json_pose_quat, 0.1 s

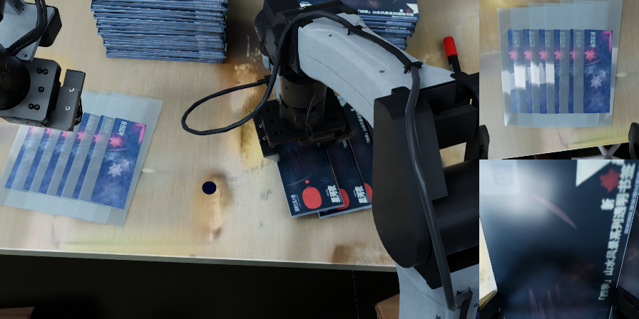R 375 -116 36, -1 -13 -99, 25 -96 12, 74. L 335 218 171, 29 -4 -96, -12 -99 1, 95. Camera -1 -7 714, 46 -3 -89, 3 -100 5
{"right": {"position": [0.375, -0.116, 0.036], "rotation": [0.062, 0.990, 0.127, -0.014], "gripper": 0.074}, "left": {"position": [0.335, 0.218, 0.171], "rotation": [0.014, 0.987, -0.057, 0.147], "gripper": 0.095}}

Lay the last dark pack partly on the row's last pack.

{"right": {"position": [0.379, -0.125, 0.033], "rotation": [0.069, 0.989, 0.130, 0.003], "gripper": 0.070}, "left": {"gripper": 0.094}}
